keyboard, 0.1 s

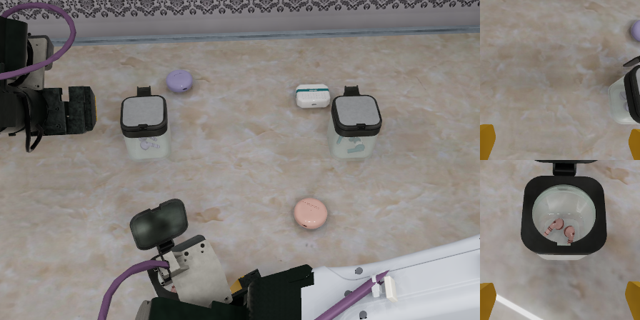R -48 605 246, -30 77 56, 87 -2 50, 93. L -279 553 529, -2 73 68, 100 -2 4, 93. Camera 703, 0 78 62, 100 0 0

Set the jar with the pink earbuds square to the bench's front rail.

R> f1
